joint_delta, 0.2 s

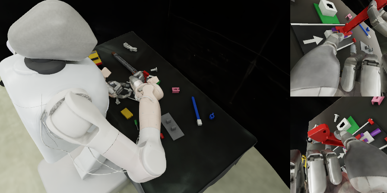R joints 40 -48 30 108 132 -36 11, 424 1 156, 83 49 -27, 50 -87 -3, 20, tips -43 -82 197, -41 -110 196, -22 -78 97, -3 -80 91, 16 -85 80. L joints 30 -56 15 116 106 -4 -5, 341 40 90, 94 -32 -10, -33 -94 -8, 32, tips -45 76 196, -43 117 196, -25 78 97, -3 80 93, 15 86 83. Camera -18 -594 950, 36 49 -79, 80 -61 -1

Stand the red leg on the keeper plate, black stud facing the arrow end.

R499501499497496498496484t500500500i500500500 L500500500500500500500502i500500500
